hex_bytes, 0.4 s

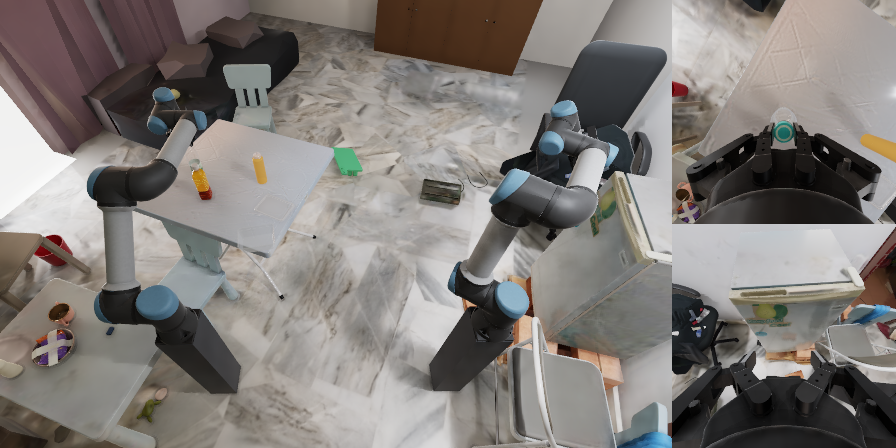R 947 958 1023, 54 82 -19, -34 0 -94, 85. L -721 1105 1364, -2 99 14, 98 0 18, 29. Camera 2066, 0 79 62, 100 0 0

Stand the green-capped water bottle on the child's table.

80080080080080080000B7E67AF69B800800800FFC
